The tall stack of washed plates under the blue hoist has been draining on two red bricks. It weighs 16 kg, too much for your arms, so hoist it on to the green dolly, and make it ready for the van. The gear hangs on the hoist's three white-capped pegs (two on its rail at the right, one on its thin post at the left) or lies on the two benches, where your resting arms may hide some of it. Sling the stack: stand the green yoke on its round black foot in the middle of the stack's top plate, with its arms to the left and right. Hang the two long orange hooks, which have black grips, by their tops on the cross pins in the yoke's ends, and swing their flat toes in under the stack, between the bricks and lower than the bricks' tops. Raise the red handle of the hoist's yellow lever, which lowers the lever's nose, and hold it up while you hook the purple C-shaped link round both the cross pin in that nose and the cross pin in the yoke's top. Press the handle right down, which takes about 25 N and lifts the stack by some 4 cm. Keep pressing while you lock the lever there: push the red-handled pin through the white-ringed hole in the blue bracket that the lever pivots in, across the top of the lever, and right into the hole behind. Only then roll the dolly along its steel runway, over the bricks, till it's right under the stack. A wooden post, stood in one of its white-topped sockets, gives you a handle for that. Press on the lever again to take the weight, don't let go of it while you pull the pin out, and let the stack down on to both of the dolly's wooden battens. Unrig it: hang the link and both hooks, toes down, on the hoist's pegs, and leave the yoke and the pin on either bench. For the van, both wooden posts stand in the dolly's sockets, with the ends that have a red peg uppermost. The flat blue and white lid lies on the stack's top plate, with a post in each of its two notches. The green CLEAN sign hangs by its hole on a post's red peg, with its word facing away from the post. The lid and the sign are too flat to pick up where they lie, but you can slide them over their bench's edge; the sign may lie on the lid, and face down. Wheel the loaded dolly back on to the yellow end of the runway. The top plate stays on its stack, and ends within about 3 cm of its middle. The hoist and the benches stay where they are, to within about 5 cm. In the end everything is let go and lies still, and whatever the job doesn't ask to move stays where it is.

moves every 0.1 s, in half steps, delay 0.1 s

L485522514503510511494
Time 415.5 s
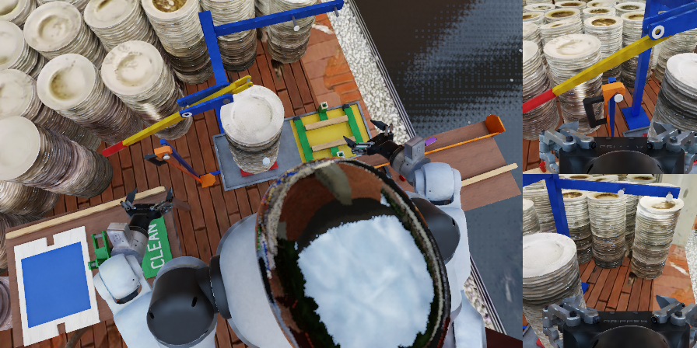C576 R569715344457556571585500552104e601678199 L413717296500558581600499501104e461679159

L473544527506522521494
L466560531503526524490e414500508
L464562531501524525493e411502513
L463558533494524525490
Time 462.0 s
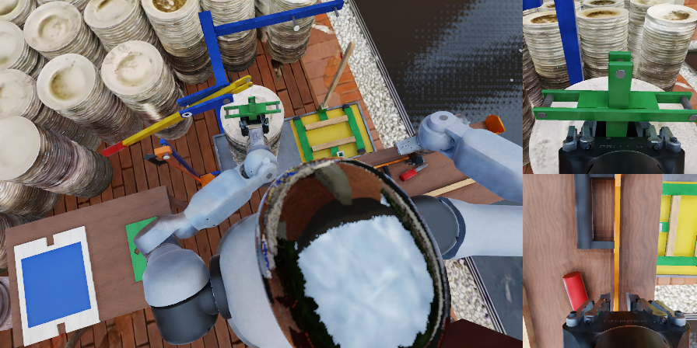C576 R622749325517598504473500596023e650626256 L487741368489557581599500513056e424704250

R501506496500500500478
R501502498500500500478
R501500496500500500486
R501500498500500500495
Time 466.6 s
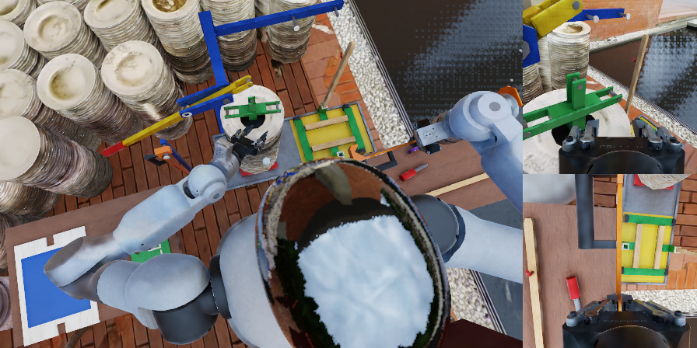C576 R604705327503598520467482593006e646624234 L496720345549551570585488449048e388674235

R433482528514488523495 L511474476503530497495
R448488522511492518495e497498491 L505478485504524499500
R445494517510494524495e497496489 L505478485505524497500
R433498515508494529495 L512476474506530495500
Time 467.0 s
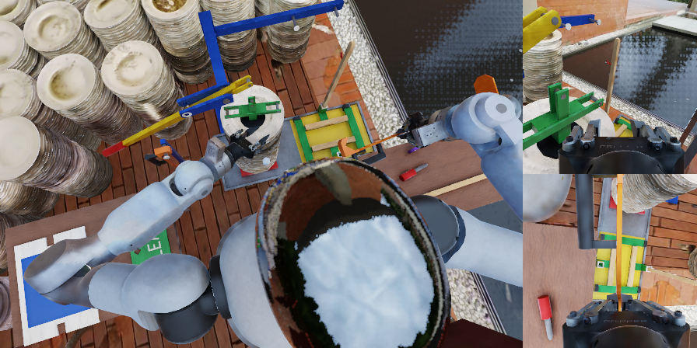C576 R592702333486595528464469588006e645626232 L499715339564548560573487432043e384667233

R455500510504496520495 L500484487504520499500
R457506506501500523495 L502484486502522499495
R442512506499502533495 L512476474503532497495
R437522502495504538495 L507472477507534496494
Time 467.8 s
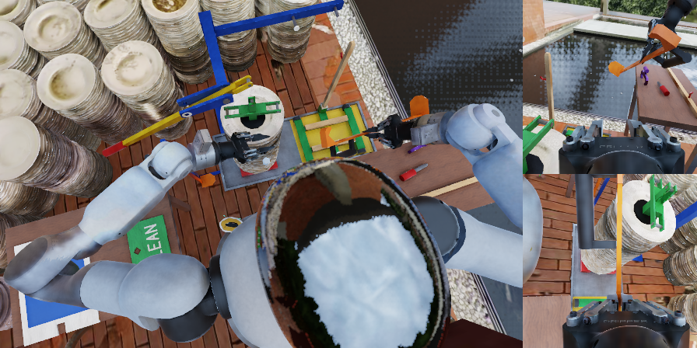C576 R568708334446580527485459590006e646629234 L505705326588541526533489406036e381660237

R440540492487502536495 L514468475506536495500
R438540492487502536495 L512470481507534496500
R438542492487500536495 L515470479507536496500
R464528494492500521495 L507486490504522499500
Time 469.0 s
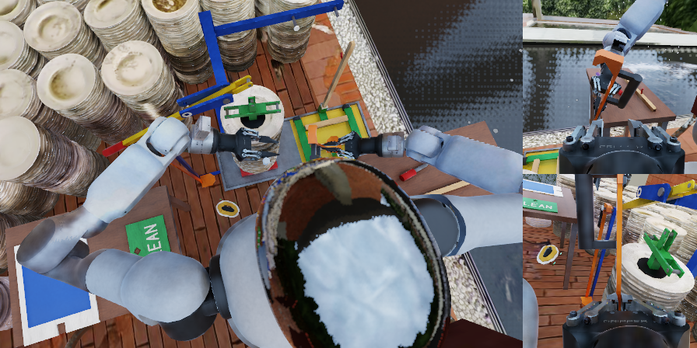C576 R539726330410543512502477597006e647628275 L508698319593537501504493400036e383662246

R453530484485490516495
R458536485480488511495
R449534489478486512495
R456526493485486508495
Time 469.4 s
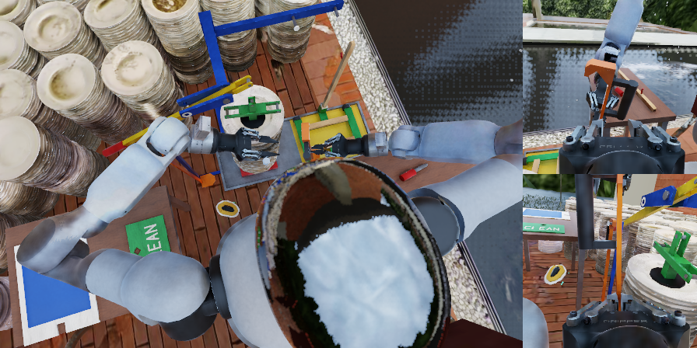C576 R527731328406533499495489599006e639628301 L508698319593537501504493400036e383662246

R468524495485488508495
R466518500484486510495
R465514504486488511495
R477510506489494507495
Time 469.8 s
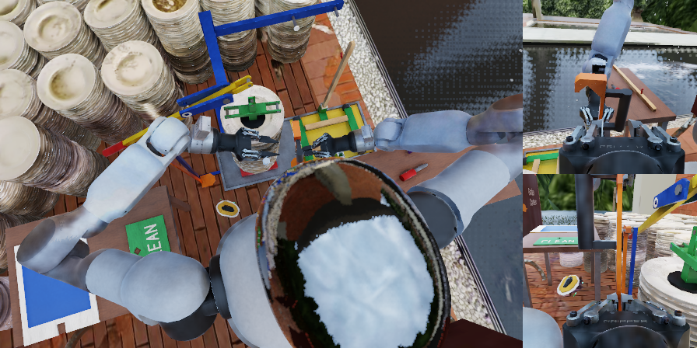C576 R520734327405526486485499599006e633637310 L508698319593537501504493400036e383662246

R485510502492494506495
R483508501492492506495
R482506503494492507495
R485506502493494502495
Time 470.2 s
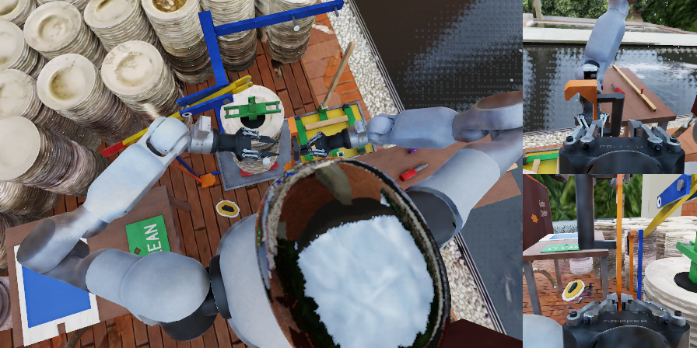C576 R517736327405523480480504598006e629642314 L508698319593537501504493400036e383662246

R491504502
R496502499
hold
hold
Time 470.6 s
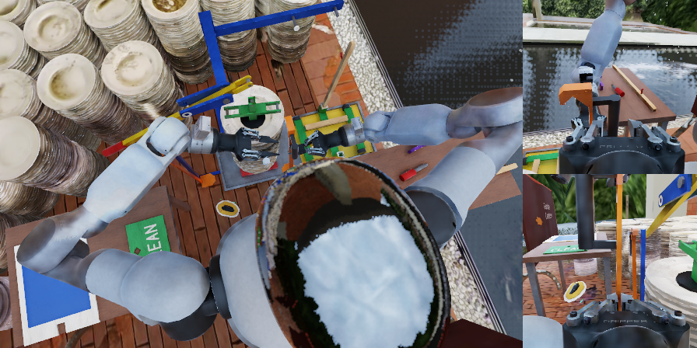C576 R516736328405523478479506598006e627643316 L508698319593537501504493400036e383663247

hold
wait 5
L520506502502504492500
L539512503504508487500
L529514500500506492500
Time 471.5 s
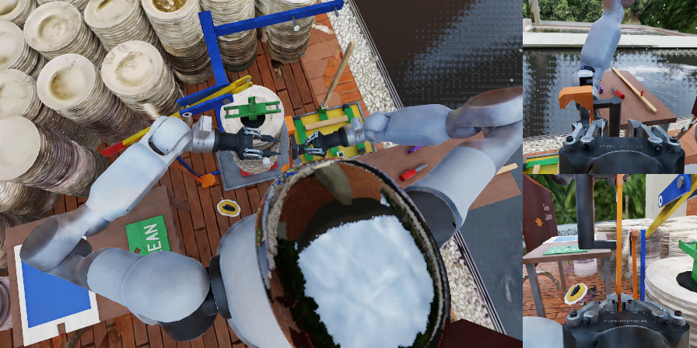C576 R516736327405522478479506598006e627643316 L512699319595532499500495400036e385665248

L523514501499502496500
L527512502502502494500
L532512499500502494500
L516508501
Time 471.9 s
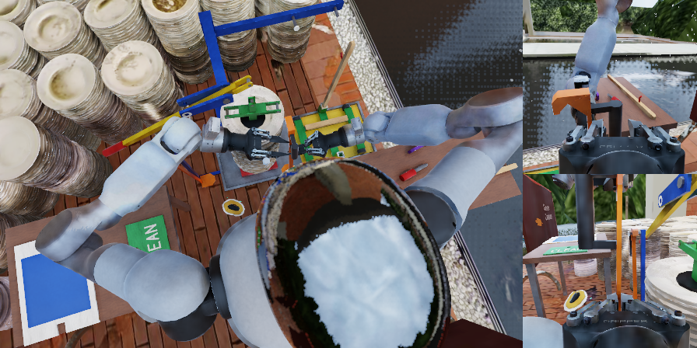C576 R516736327405522478479506598006e627643316 L517701320596529497498496400036e388669252

L513506500
L515508500
L516508496
L513506498
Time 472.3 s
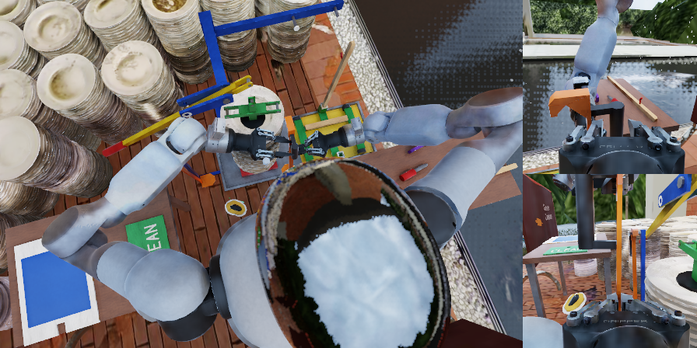C576 R516736327405522478479506598006e627643316 L520702320596528497498496400036e389671253

L511506499
L513506498e510516501
L513506498e510516501
L509502498
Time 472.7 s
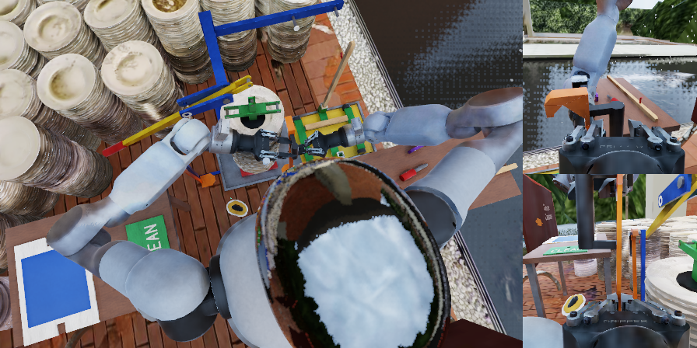C576 R516736327405522478479506598006e627643316 L522703319596529497498495400036e390672254

L504500501500500500464
L501500502500500500464
L499500502500500500475
L499498502500500500480
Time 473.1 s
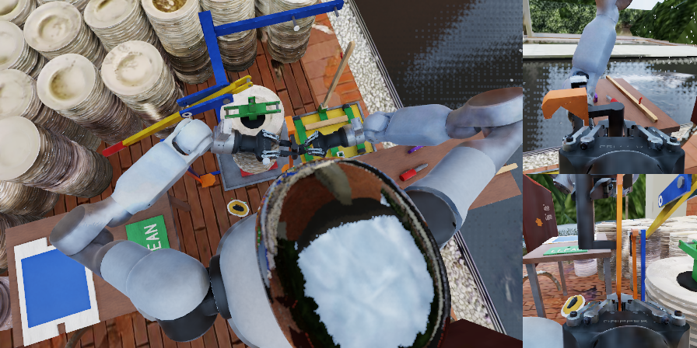C576 R516736327405522478479506598006e627643316 L523703319596529496498495400021e391673254

L499498502500500500480
L499498502500500500480
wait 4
R500500500500500500521
R500500500500500500521
R500500500500500500518
R502502501500500500505
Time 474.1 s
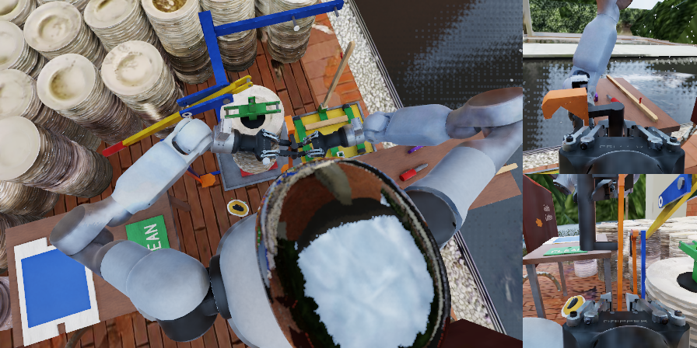C576 R516736327405522478479506598025e627643316 L523703320596529496498495400021e391673254

hold
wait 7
R527494506
R557486513
R561488520
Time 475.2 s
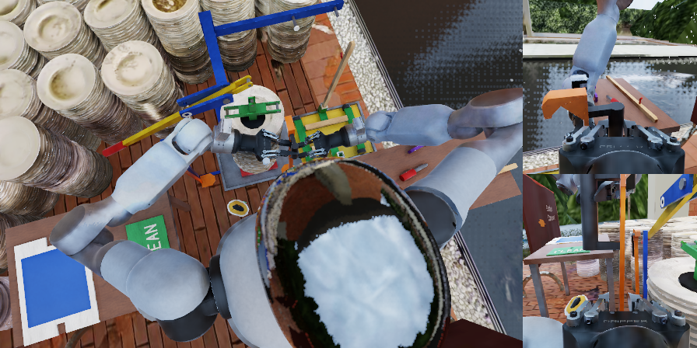C576 R522735328405523477478507597026e629641314 L523703319596529496498495400021e391674254

R553494503502490494500 L506512523500484500490
R554498487503480489500 L513524546499468498490
R561498483506478481500 L515534548494462498490
R565498469506478475500e520448481 L516536544492462498490
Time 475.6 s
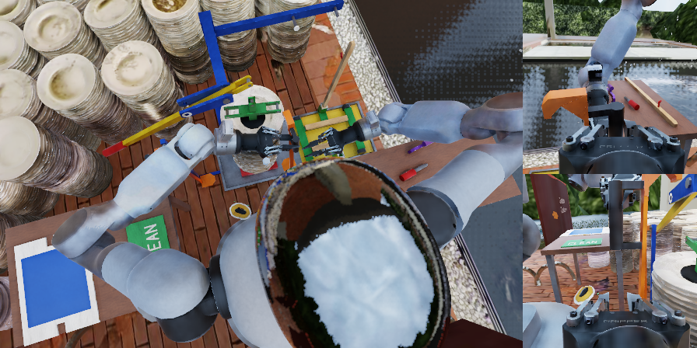C576 R534735326411531467468508594026e633637310 L524706328595528515517495402021e392676251

R535494479503488484500e509460492 L512520522496480499490
R532490476506494485505 L514518517496484499490
R548492464511496478505 L513522533496474499490e523536480
R545486468511498483500 L513522527496476499490e523536478
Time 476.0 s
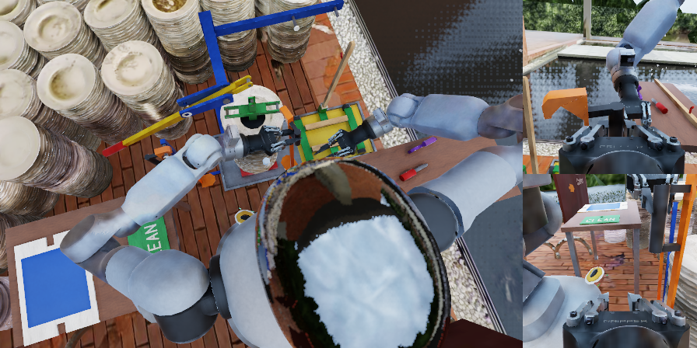C576 R544735320420547463463509592030e638630302 L526710336591528532535493407021e395681248

R538482465514500488500 L514520523497478497490
R546484459517502486500 L513520533496476499490
R543482461517504486500 L515522527496476499490
R539478461519504487500 L517520528497476497490
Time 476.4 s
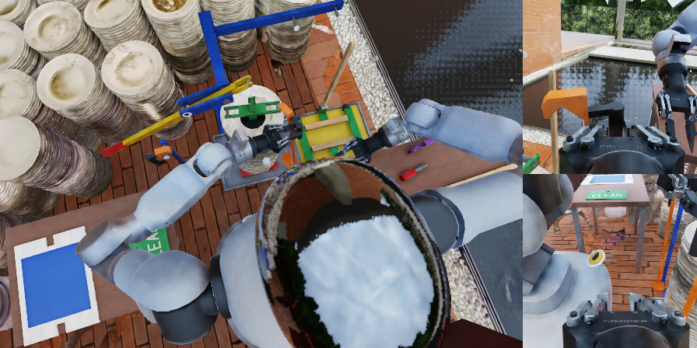C576 R555733313426560470464503593030e647627279 L529714343584528546551490414021e400687245

R542478458522506488500 L516522532496474499490
R537480461519506491500 L515522527494476498490
R537482461518508489500 L514524531494476498490e548544485
R546484459520508483500e481502348 L514526536494472498490
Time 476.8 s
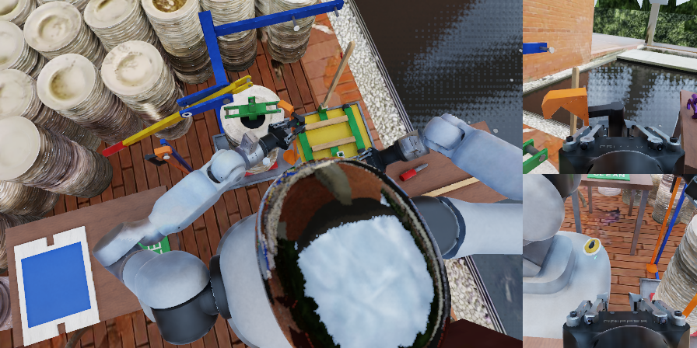C576 R565731306431570482468493595030e649627251 L531717350575528560565487425021e407694244

R536486463517506486500e477502374 L512524531496476499490
R534486470517506484506 L511524526496476499490
R548490466517506478506 L508528536494470498490
R539492468511506483500 L511524526494478498490
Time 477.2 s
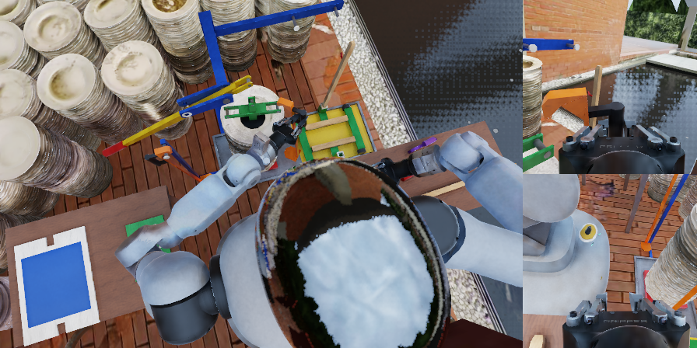C576 R575729299442581495472486595035e644626228 L532721359561529574579485441021e418702243

R538494470510502482500 L509524526494478498490
R553498468510500474500 L499526537496470501490
R543498473506500479500e461502434 L507522525496478499490
R543504475502498478500e469510451 L503522524494478498490
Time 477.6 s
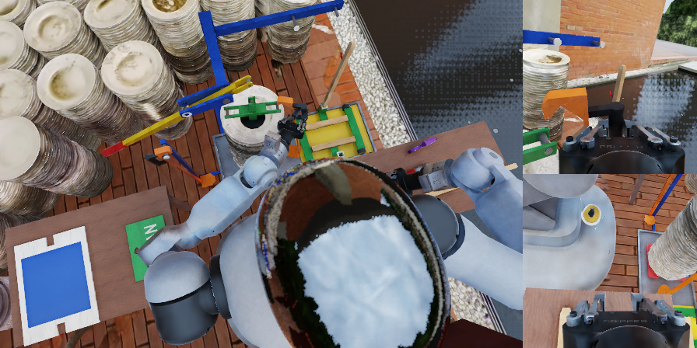C576 R585729292455589500470485594036e637623213 L534724365549530582587482455021e430708243

R554510481504498472500 L494526536494470500490
R543506483502498478500 L500520527496478501490
R543510482502498478505 L503514509498492499490
R560518482502498471505e478508470 L498510501
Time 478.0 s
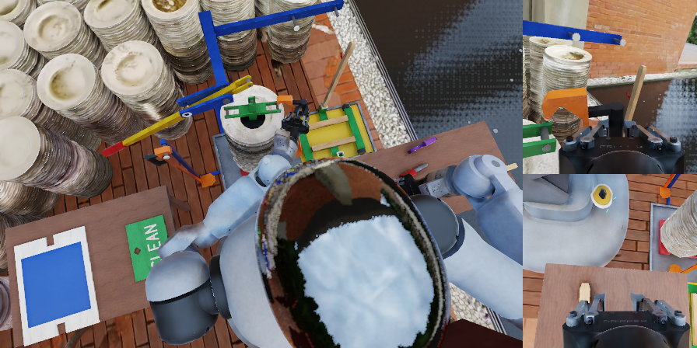C576 R596732289472596502466489593037e632623206 L533727370536532587593480468021e438711243

R540514485502498480500e481516473 L499506498
R534514491504500478500 L501506496e488496511
R543516488506502473500 L501504498e487494515
R524510488505502483500
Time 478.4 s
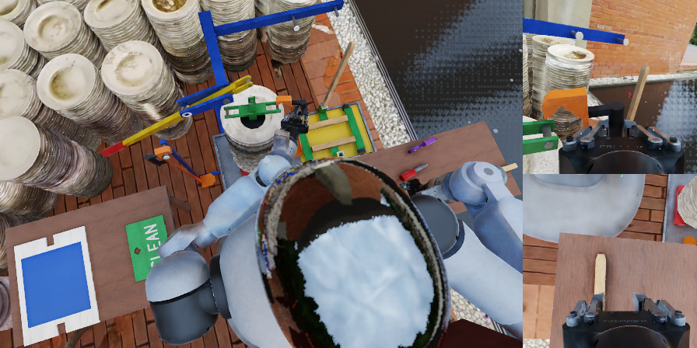C576 R607735287491600505465493593040e629624202 L533727370536532587593480469021e438711243

R520508489503502482500e485510481
R527510493502504478500e488514486 L501504498
R516508496503504482500
R509506497503500489500 Le486492519
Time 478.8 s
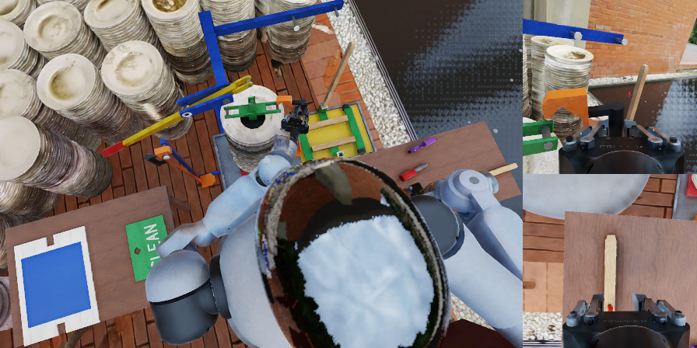C576 R613737286506600507467496594040e626625199 L533727370536532587593481468021e437710245

R507504496501500490500 Le483492522
R509504497501502490500
R507504498501500490500
R506504500501500490500
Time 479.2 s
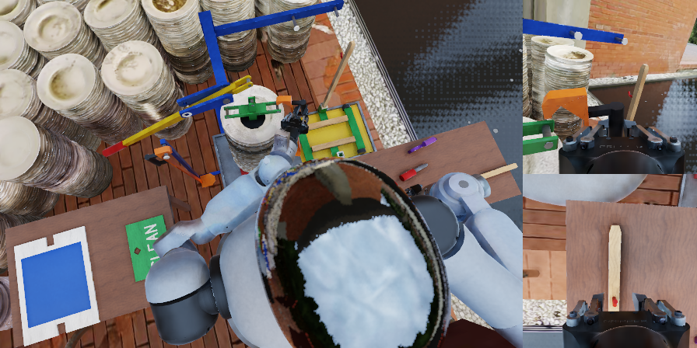C576 R616738285514599508467497594040e626626200 L533727370536532587593481468021e435710246

R506504500500500492500
R506504500500500492500
R506504500498500491500 Le489492517
Le489492517
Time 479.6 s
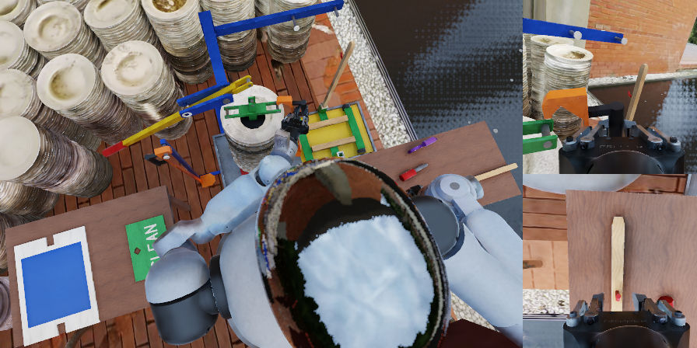C576 R619739285521598507468500595040e628626201 L533728370536532587593480469021e435709247

R496500501
hold
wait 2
R486518498 L496506505498490501490
R476538495502502501500 L490510512498480501490
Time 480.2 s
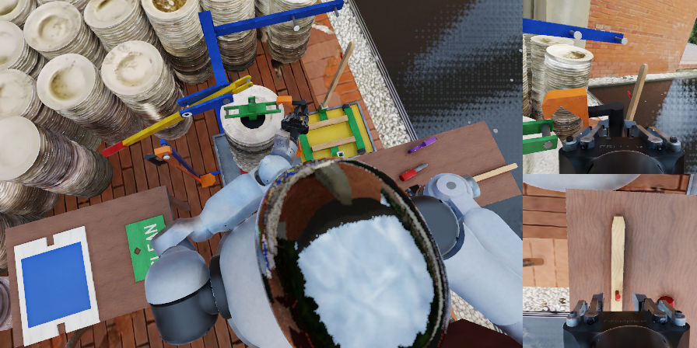C576 R618740285522597507468500595040e629628203 L531728371533533588594481472021e436709248

R473552494 L495514509496478501490
R479556492 L491518510496478501490
R489534497498500501460 L490516512498480501490
R496512499498500499460 L490516512498480501490e531502515
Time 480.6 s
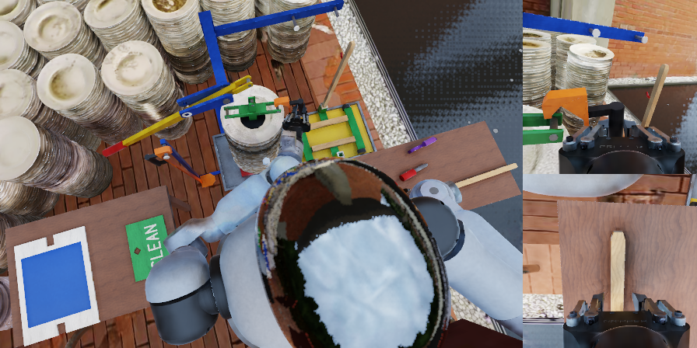C576 R613749284521598507468500595030e631632205 L530730373519535592597482486021e443711248

R500500500500500500471 L494522505498488501490e511498518
R500500500500500500483 L502524501
R500500500500500500483 L498526499
R500500500500500500483 L496528499
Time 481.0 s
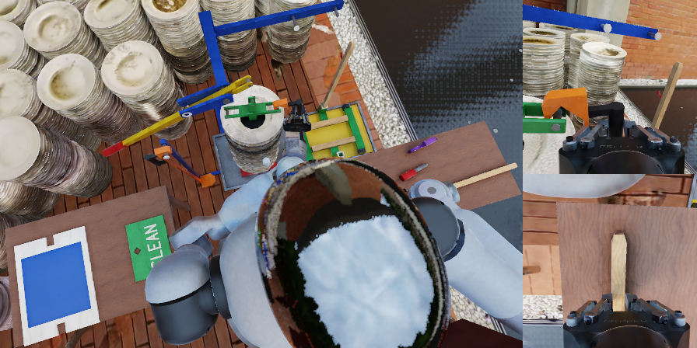C576 R613749284521597507468500595018e632632206 L529735374514536592598482492021e446711250

L495524503499498504490
L496520505498496506490e497494524
L497510510500494508490e501492532
L498506514500496508490
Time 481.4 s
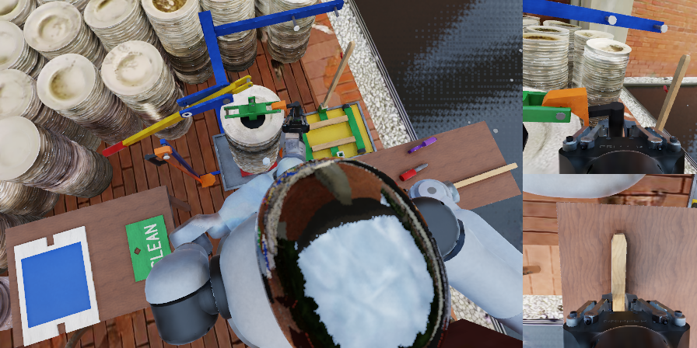C576 R613749284521597507468500595018e632632206 L527738375510537593599485495021e446711252

L498506514498496508490
L498506512498496508490
L497504510500496506490
L496504507500496508490e500492527
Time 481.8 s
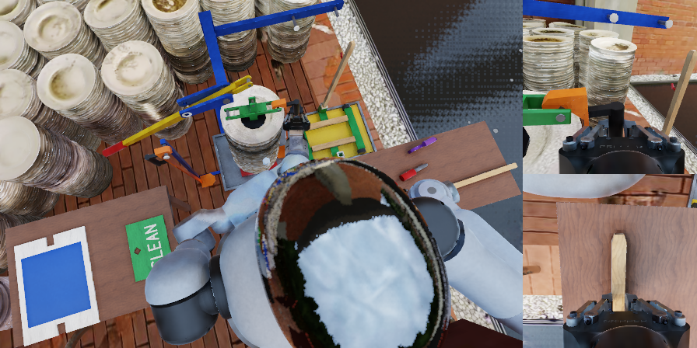C576 R613749284521597507468500595018e632632206 L527739377506538592599490498021e448710256

L496506507497496510490e497488532
L496506507499498510490
L494508507499498510490
L495506503498500508490
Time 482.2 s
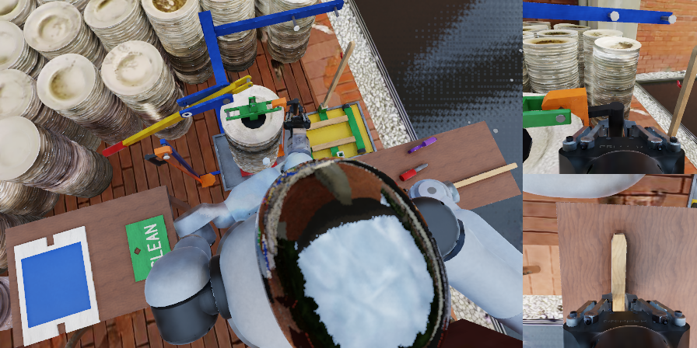C576 R613749284521597507468500595018e632632206 L526740378502539592600495500021e448709260

L498504501
hold
hold
hold
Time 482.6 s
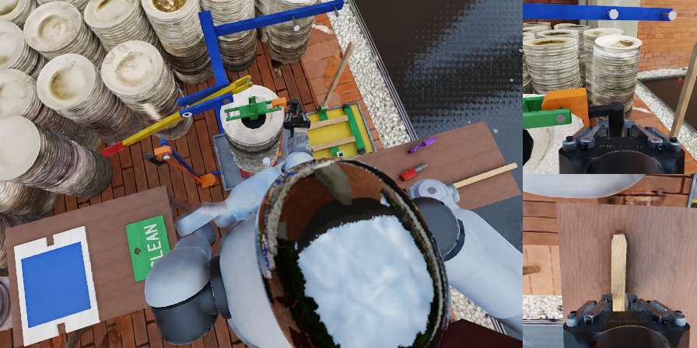C576 R613749284521597507468500595018e632632206 L526741378501539592600497500021e449709260

L498500501500500500514
L498500501500500500514
L498500499500500500512
hold
hold
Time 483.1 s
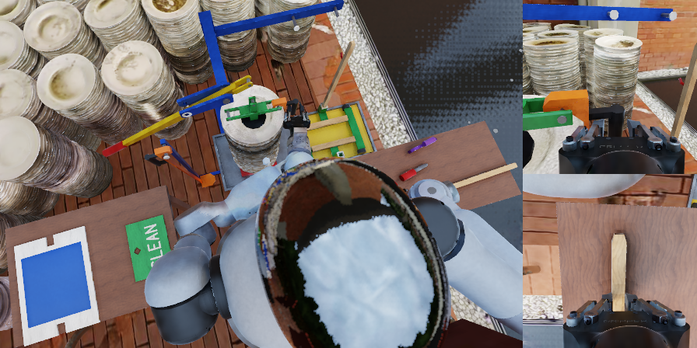C576 R613749284521597507468500595018e632632206 L526740378501539592600497500034e448709260

hold
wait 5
R500470500 L501488475500508500500
R500440500 L500476450500518500500
R501450504 L502480459500514500500
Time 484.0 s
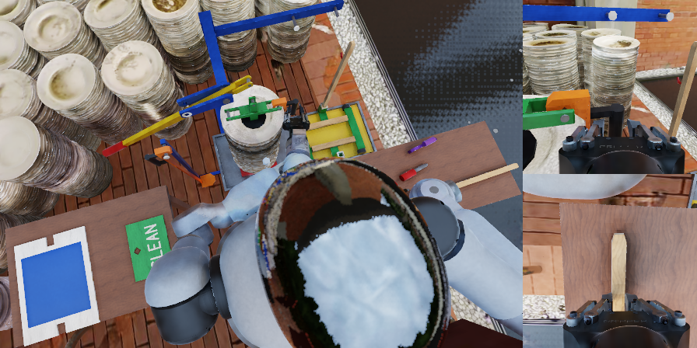C576 R613744283521598507469500595018e630630204 L525739374506540592600497494034e443708258

R508452515505500504490 L492476464499514496500
R516442524507504511490 L483474459498520491500
R524436530510504509490 L469474457498520491500
R527436535510504507490 L460474465502512486500
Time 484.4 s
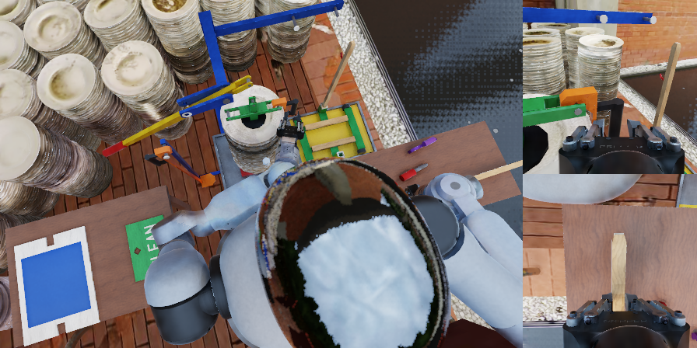C576 R615733287514598510470495595018e625626198 L522736365519541589598493482034e430706252

R527436535512506510490 L446476471503504482500
R533436537512508510490 L438486471499500483500
R526456524509506505490 L460488482499500489500
R523456528510504503490 L456486485503498490500
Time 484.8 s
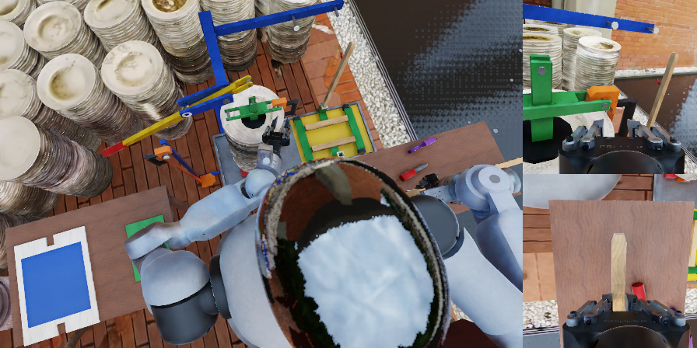C576 R619722293508598516474486596018e620625194 L512732360525538589596482480034e416701243

R517446534512506508490 L446488480504496487500
R527438543514508508490 L430492477502494486500e456478437
R521458527511506505490 L456492485502496492500e476488453
R517460532511504503490 L454492486504496495500
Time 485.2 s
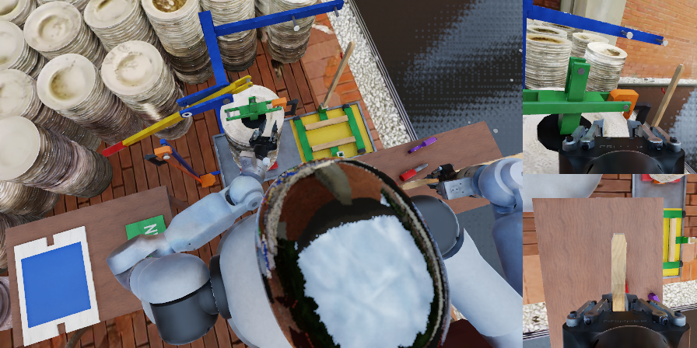C576 R621712300503597524478477595018e619626193 L502731356525534591595475483034e409697235

R511450541514506508490e503496503 L444490485506496493500
R516442551516506509490e507494506 L426494482504492493500
R516462532511504505490 L453496488504494495500
R509464538513502506490 L455496489505496497505
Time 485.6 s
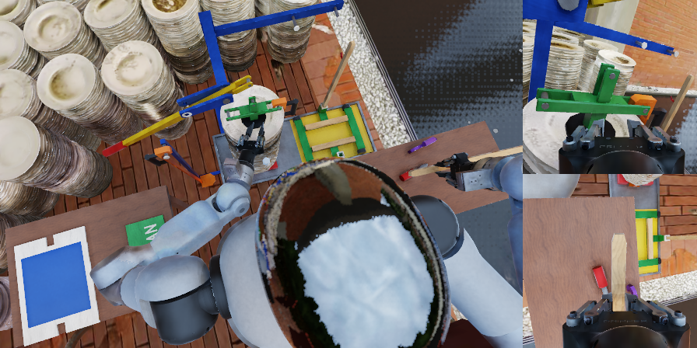C576 R623703308498595532483468593018e620626193 L491729353524530592595471485034e403692227

R504456551516504509490 L442498485505496497505
R507450561518504510490 L426502482505494497500e475470451
R506466542512502508490e513500512 L453500490504496499500e490484464
R503470545512502508490e514502515 L451504490504494501500
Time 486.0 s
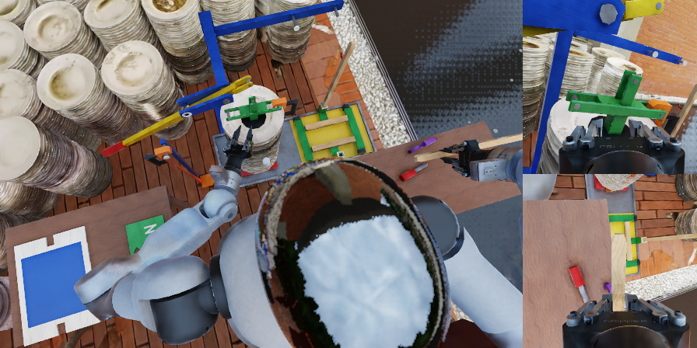C576 R622695317492591542487458590018e622628196 L480729350522526594594470487038e398687221

R500466554516502511490 L441506487506494500500
R499458566519502512490 L428514483506494500500
R501470544512502508490 L449514489
R496474547512502510490 L450518487502496501500
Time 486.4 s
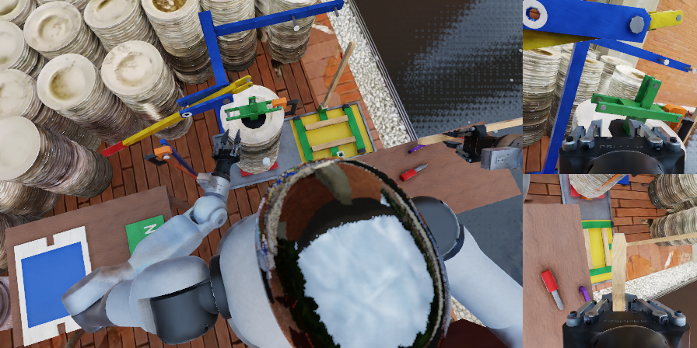C576 R622689327486585550491448585018e626630199 L469731347519523596595469489038e395682215

R490472560516502515490 L443518483504496499500
R490470570520502516490 L428528476502494501500e491476466
R496482543512502510490 L452520486e500488473
R492486541511502512490 L453518482502494501500
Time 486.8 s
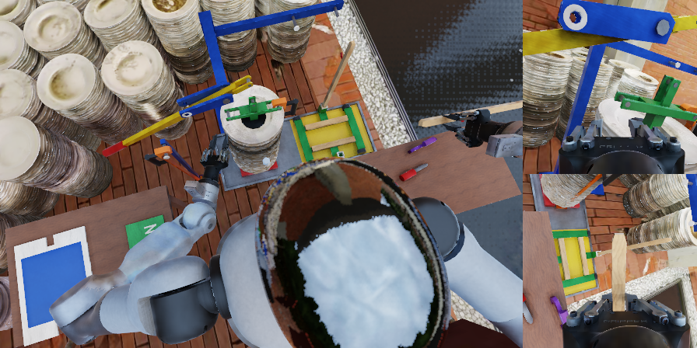C576 R619684338478578559497439580018e630634204 L459734343516520597595469491038e392677211

R484486554513504519490 L443518475504494499500
R481484563515504521490 L429530466501494502500
R490490539509504513490 L454520480
R490496533509506513490 L456514479499496502505e503488470
